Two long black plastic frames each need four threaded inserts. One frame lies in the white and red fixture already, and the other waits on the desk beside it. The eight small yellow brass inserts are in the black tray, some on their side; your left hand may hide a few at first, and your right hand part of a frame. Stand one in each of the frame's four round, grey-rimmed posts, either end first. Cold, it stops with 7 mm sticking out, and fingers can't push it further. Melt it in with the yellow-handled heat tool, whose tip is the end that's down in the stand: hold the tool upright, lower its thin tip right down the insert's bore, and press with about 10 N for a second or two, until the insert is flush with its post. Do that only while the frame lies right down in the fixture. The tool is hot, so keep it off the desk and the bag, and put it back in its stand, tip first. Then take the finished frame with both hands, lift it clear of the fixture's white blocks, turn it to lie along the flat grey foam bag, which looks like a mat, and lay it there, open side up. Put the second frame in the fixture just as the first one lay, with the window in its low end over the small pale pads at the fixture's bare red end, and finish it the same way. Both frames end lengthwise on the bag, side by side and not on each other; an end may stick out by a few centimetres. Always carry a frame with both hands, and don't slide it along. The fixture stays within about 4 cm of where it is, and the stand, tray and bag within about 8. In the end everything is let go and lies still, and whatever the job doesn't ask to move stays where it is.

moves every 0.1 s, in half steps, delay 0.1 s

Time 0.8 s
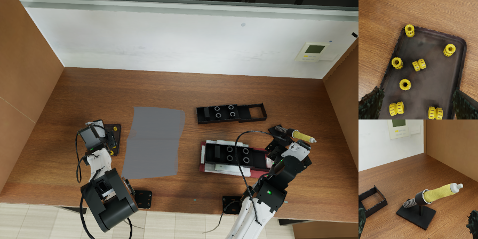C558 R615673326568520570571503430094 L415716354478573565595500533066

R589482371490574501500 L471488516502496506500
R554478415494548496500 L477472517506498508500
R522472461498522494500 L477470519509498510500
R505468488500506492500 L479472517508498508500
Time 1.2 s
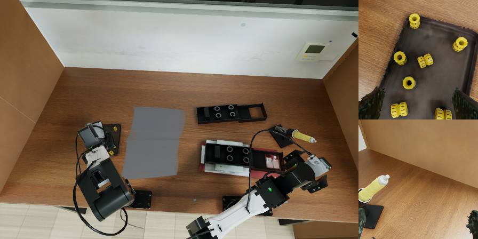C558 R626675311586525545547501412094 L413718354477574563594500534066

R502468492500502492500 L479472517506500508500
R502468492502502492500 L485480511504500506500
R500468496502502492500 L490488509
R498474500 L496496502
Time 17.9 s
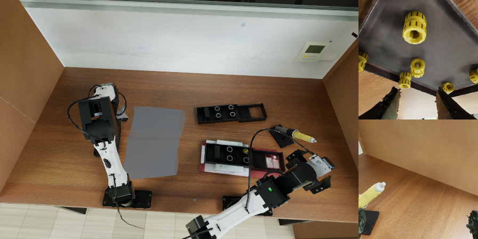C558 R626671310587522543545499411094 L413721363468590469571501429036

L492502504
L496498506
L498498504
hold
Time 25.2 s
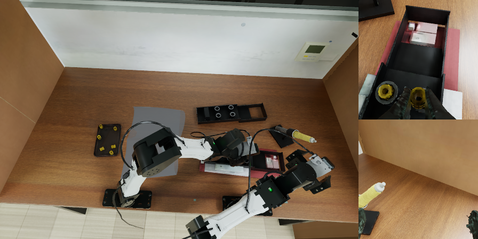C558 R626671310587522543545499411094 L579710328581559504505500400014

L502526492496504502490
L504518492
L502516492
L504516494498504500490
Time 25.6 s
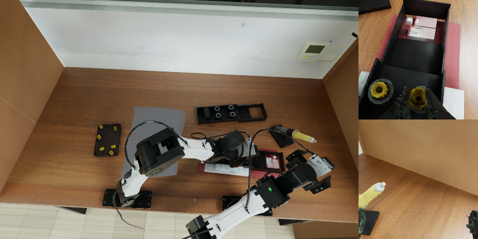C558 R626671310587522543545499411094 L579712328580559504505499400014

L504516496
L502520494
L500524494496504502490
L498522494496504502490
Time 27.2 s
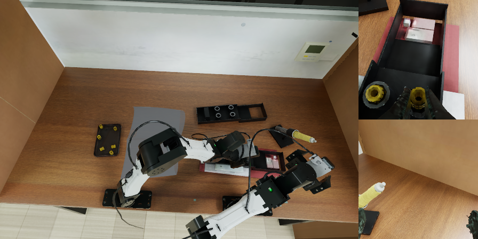C558 R626671310587522543545499411094 L580713328581558502503499400014

L494518496
L494518496
L494518496
L494518498
L494516496
L494516496
L496512498500500502490
L500508500500500500490
L498508498
L496508498
L496508496498502502490
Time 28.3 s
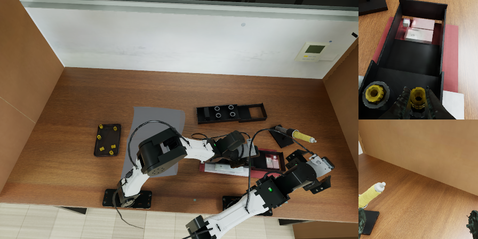C558 R626671310587522543545499411094 L580713328582558502503498400015

L494510494
L494508494
L494508494
L494512494
L496516496
L496520496498500504490
L496526496
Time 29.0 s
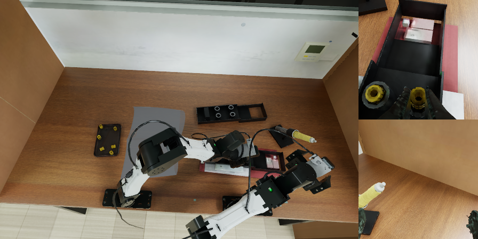C558 R626671310587522543545499411094 L580713328582558501503498400015

L496526498
L496526498
L496526496
L496526496
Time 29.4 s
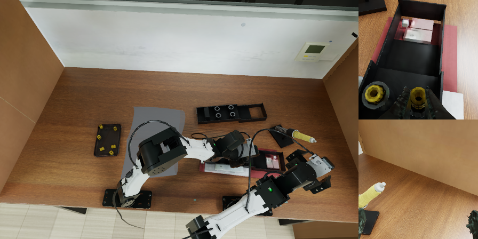C558 R626671310587522543545499411094 L580713328582557500502497400015

L496526498
L496526498
L496524496
L496524498
L496526498
L496526498
L496526496
L496526496
L496526498
L498516498
L498506498
L500496498
L500486498
L502476500
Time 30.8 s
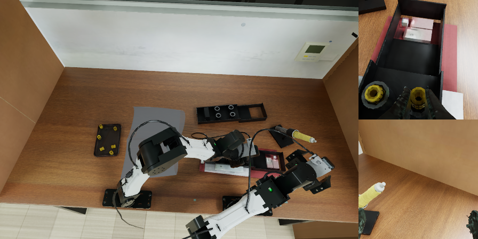C558 R626671310587522543545499411094 L580714328581559500502497400015

L506460502
L508450502506498496490
L510446503506498494490
L502448504508498494490
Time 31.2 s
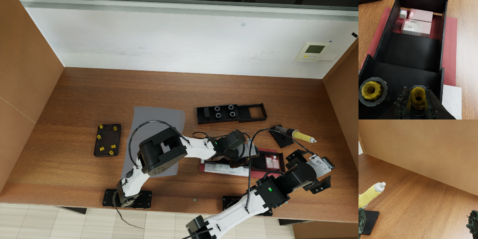C558 R626671310587522543545499411094 L579715327578563499502495400015

L492448502508496496490
L478452503510494497490
L462454502510490501490
L464454502508492502490
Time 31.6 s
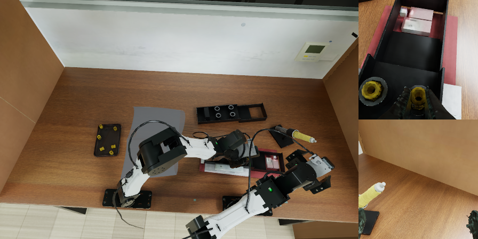C558 R626671310587522543545499411094 L579714327578563500503496400015

L468456504508494500490
L472468501504494502490
L472474501504496502490
L472474501504496502490
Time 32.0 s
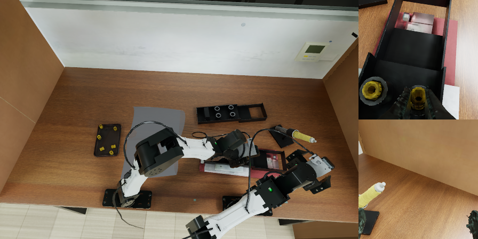C558 R626671310587522543545499411094 L578712327578562502504497400015

L472474501504496502490
L474474501504496502490
L474474501504496502490
L474474501504496502490
L474474501504496502490
L474474499504496502490
L474474499504496502490
L474474501504496502490
L472474501504496502490
L472474501504496502490
L474474501504496502490
L474474499504496502490
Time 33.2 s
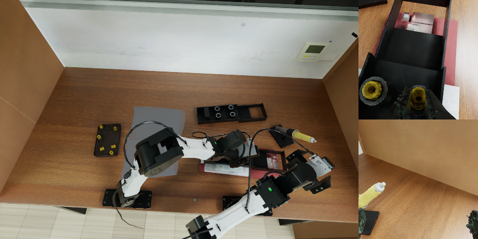C558 R626671310587522543545499411094 L578712327578562502504497400015

L474474499504496502490
L472474501504496502490
L472474501504496502490
L472474501504496502490
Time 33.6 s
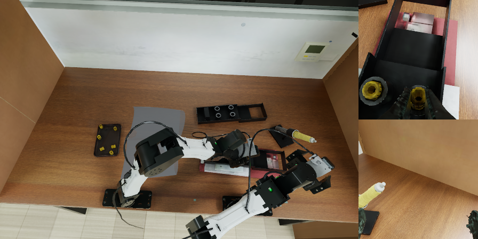C558 R626671310587522543545499411094 L578712327578562502504497400015

L474474501504496502490
L474474499504496502490
L462466496504486500490
L452458495504478500490
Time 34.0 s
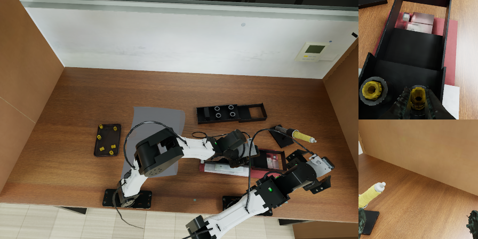C558 R626671310587522543545499411094 L578712327578562502504498400015

L452462499504478502490
L460474500502484504490
L464488504500488506490
L466492504500490506490
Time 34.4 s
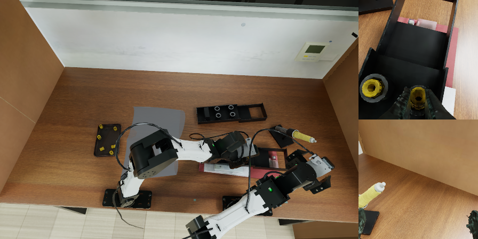C558 R626671310587522543545499411094 L577708326579560507510499400015

L466490502500490506490
L466492502502492506490
L466492502502492506490
L466492502502492506490
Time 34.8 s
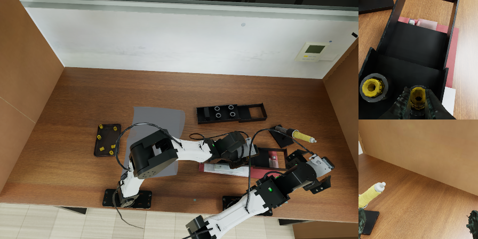C558 R626671310587522543545499411094 L577708326579560507510498401015

L466492502502492506490
L466492502502492506490
L466492502502492506490
L466492502500492506490
L466492502500492506490
L466490502502492506490
L466492502502492506490
L466492502502492506490
L466492502502492506490
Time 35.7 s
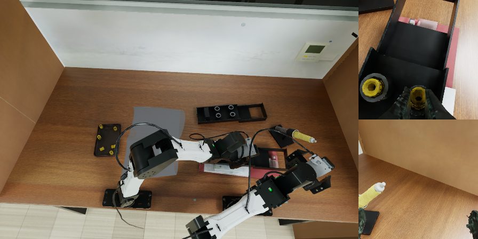C558 R626671310587522543545499411094 L577708326579561508511498401015

L466492502500492506490
L466492502500492506490
L466490502502492506490
L466492502502494506490
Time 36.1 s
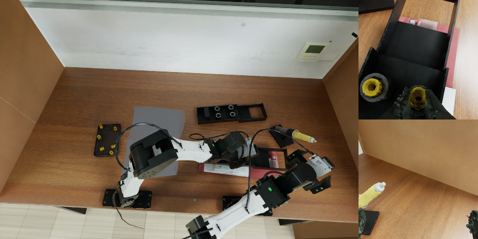C558 R626671310587522543545499411094 L577708326579561508511498401015

L466492502502494506490
L466492502502494506490
L460474498502494504490
L454458492502494504490
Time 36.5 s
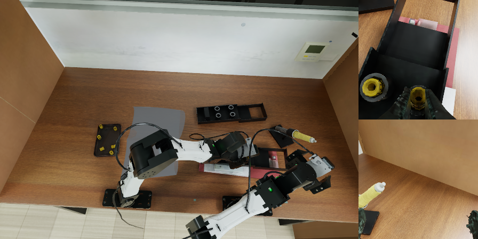C558 R626671310587522543545499411094 L577708326579560508511498401014

L456460492502494504490
L460472496502494504490
L466488500502494504490
L468492502502494506490
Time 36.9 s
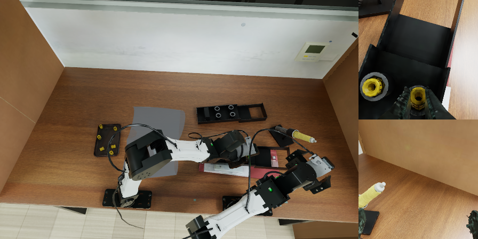C558 R626671310587522543545499411094 L575704326580560508511499401015

L468492502502494506490
L468490502502494506490
L468490502502494506490
L468490502502494506490
L468490502502494504490
L468490502502494504490
L468490500502494506490
L468492500502494506490
L468490502502494506490
L468490502502494504490
L468490502502494504490
L468492500502494506490
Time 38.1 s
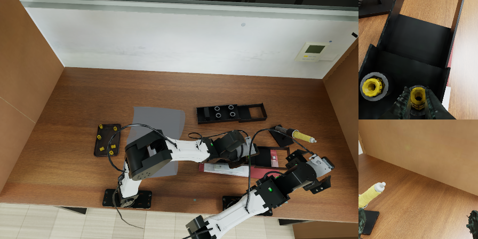C558 R626671310587522543545499411094 L575704326580560508511499401015

L468492500502494506490
L468492502502494506490
L468490502502494504490
L468490502502494504490
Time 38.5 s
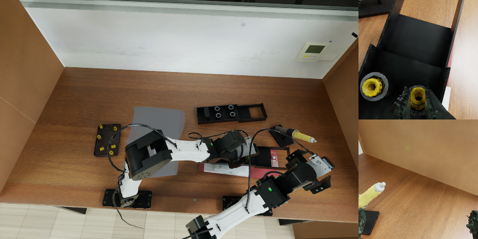C558 R626671310587522543545499411094 L575704326580560508511499401015

L468492500502494506490
L468492500502494506490
L468492502502494506490
L460478500502494506490
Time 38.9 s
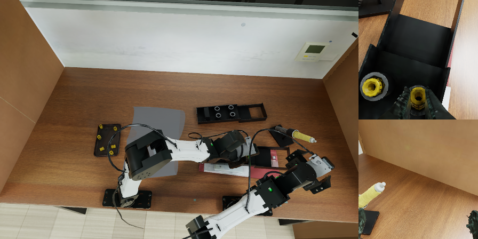C558 R626671310587522543545499411094 L575704326580560508511499401015

L454466496502494506490
L454466496502494506490
L458476498502494506490
L466494502502494506490
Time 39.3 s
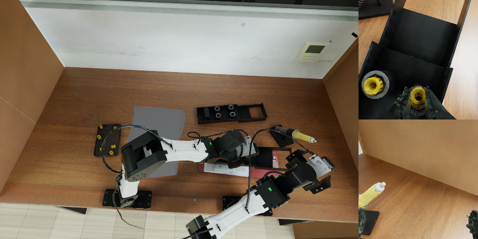C558 R626671310587522543545499411094 L573700324579561507510498401015

L470502504502494506490
L472506503502494506490
L472510503502494506490
L474510505502494506490
L474512503502494506490
L476514505502494506490
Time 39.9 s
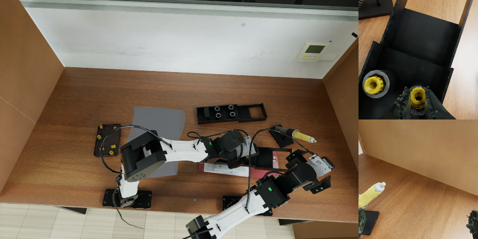C558 R626671310587522543545499411094 L573700324579560507510498401015

L478516505502494506490
L478520505500494508490
L478526505500494508490
L476524505500494508490
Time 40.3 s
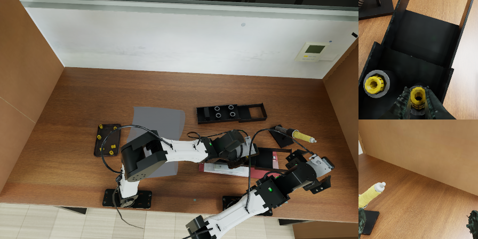C558 R626671310587522543545499411094 L574701324580560507510498401015

L476520505500494508490
L474518505500494508490
L474516505500494508490
L474518505500494508490
L474518505500494508490
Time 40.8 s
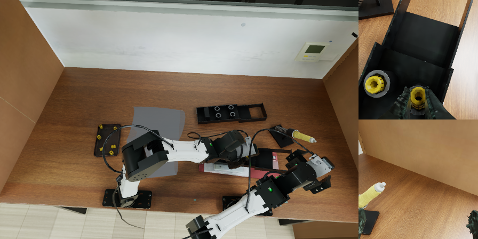C558 R626671310587522543545499411094 L574701324580560507510498401014

L476514505500494508490
L476514505500494508490
L476514505500494508490
L476514505500494508490
L476514505500494508490
L476514505500494508490
L476514505500494508490
L476514505500494508490
L476514505500494508490
L476514505500494508490
L476514505500494508519
L476514505500494508519
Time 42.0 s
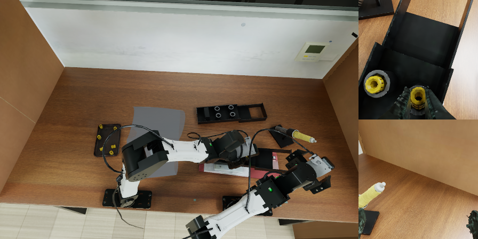C558 R626671310587522543545499411094 L574702324579560507511498401017

L478510505502494506514
L513462513507498488500
L519454511505500486500
L514460507503500488500
